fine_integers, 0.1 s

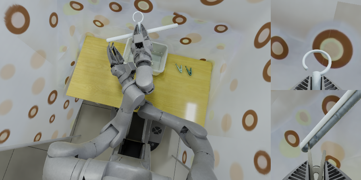R 566 233 300, 80 61 3, 50 -63 -59, 23. L 666 92 397, 93 26 -24, 31 -93 20, 14. Camera 177 7 1087, 22 5 -97, 21 -98 0
56632,23323,29954,-17395,-200,-14378,2312,66562,9206,39710,-23757,-5769,-19057,1402

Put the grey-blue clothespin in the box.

56418,23464,30496,-17649,2,-13221,1872,66562,9208,39713,-23766,-5763,-19058,0
